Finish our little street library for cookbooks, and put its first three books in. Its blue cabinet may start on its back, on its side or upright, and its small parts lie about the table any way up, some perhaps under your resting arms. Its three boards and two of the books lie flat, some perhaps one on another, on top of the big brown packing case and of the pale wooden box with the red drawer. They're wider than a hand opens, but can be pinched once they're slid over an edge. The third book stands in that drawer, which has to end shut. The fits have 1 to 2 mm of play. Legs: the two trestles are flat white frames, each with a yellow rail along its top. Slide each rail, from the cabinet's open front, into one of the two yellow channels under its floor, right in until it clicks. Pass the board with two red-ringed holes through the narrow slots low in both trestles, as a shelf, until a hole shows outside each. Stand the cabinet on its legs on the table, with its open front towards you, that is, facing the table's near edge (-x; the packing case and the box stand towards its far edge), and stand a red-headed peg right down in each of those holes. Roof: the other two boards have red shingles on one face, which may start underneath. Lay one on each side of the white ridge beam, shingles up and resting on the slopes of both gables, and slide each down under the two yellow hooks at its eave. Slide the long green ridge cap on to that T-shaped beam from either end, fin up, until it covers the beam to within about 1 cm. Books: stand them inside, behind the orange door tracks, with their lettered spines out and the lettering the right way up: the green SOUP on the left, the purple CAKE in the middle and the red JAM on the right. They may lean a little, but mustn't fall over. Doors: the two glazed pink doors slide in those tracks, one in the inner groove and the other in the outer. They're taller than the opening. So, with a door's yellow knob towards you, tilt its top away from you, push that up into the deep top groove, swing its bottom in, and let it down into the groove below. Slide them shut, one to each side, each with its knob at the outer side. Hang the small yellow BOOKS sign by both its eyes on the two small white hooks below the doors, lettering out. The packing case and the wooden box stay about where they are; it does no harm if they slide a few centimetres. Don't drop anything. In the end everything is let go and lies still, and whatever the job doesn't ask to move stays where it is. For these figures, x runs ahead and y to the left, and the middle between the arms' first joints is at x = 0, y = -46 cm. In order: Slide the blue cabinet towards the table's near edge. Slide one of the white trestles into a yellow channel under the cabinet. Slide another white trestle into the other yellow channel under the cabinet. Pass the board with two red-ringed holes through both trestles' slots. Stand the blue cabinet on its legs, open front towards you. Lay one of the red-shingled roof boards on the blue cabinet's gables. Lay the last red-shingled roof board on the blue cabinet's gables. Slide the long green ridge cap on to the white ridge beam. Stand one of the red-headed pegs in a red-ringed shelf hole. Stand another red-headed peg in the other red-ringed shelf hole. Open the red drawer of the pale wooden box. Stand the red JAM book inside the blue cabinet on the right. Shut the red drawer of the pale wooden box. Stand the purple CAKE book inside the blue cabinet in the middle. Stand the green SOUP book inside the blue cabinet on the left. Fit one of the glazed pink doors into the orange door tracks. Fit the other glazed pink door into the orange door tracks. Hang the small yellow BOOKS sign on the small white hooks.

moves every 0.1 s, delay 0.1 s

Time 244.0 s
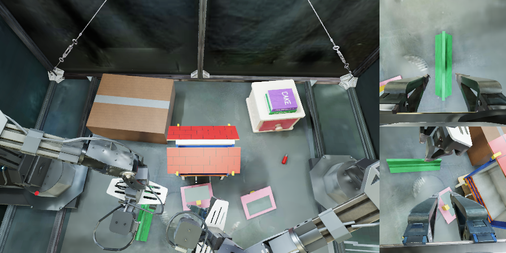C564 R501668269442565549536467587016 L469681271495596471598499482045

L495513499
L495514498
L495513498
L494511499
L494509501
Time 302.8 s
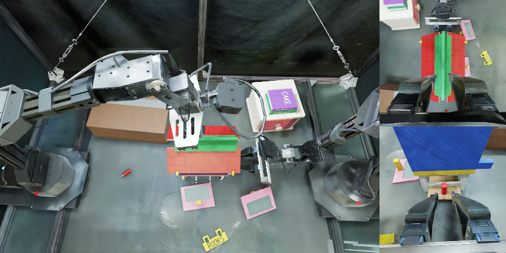C564 R540688308407538499500501600021 L507622306535594501499500600021

R530466512506506507500 L442462490499497495507
R526457517509510510500 L434474492498496498505
R525450519512512513500 L430497495497494505508
R526447520514513515500 L429514498496491509506
R529446520517515516500 L435534500495489515507
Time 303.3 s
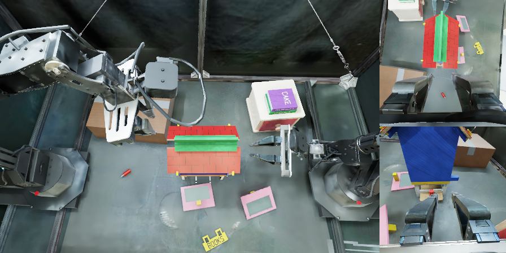C564 R551671314404523514512488599021 L482612304537593501493502600031

R529445518518516517500 L440546502494488518505
R529441516520517519500 L448557502493488521507
R530437517521517521500 L454563500493488522505
R529434516520518523500 L461568499493488522506
R527432516519518523500 L466570497494488522500
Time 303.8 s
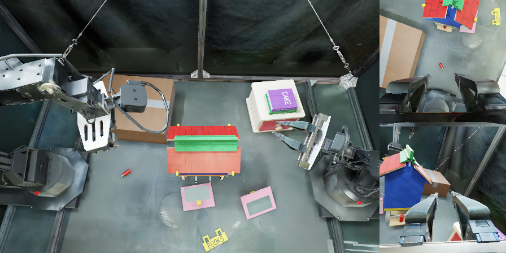C564 R565640323411481542546462580021 L456635304508600496474506596043

R521431515515517523500 L473573496494489521500
R517429517512516523500 L479575494495490520500
R506432519505515522500 L486576493496491517500
R498436522500516519500 L490577492497492516500
R478451517493513512500 L497577490498494512500
